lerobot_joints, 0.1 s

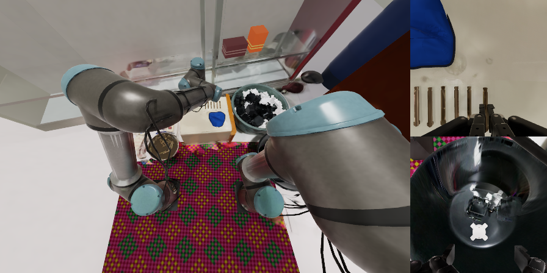R joints 16 -97 132 -125 -90 21, 227 -571 94, -1 0 -100, 100 -8 -1, 87. L joints 62 -57 91 -125 -92 -30, 637 49 32, -1 -3 -100, -4 100 -3, 7. Camera 67 9 747, 38 1 -93, 2 -100 -1
{"right_j1.pos": 16.0, "right_j2.pos": -96.6, "right_j3.pos": 131.8, "right_j4.pos": -125.1, "right_j5.pos": -90.3, "right_j6.pos": 20.7, "right_grip.pos": 100, "left_j1.pos": 62.0, "left_j2.pos": -56.7, "left_j3.pos": 91.3, "left_j4.pos": -124.7, "left_j5.pos": -92.1, "left_j6.pos": -30.1, "left_grip.pos": 8}

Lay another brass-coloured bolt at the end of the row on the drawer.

{"right_j1.pos": 16.0, "right_j2.pos": -96.6, "right_j3.pos": 131.8, "right_j4.pos": -125.1, "right_j5.pos": -90.3, "right_j6.pos": 20.7, "right_grip.pos": 100, "left_j1.pos": 61.8, "left_j2.pos": -56.0, "left_j3.pos": 90.9, "left_j4.pos": -124.8, "left_j5.pos": -92.2, "left_j6.pos": -30.3, "left_grip.pos": 0}
